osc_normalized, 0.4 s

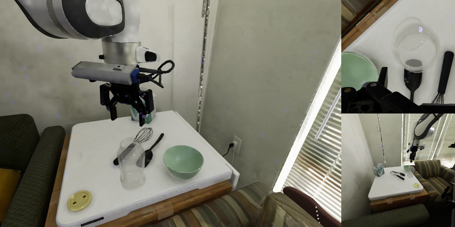R 609 -19 242, -1 0 -100, -26 97 0, 88. Camera 319 -346 484, 76 48 -44, 55 -83 4

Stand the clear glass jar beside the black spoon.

[-0.001, -0.001, 0.001, 0.000, 0.000, 0.000, -1.00]
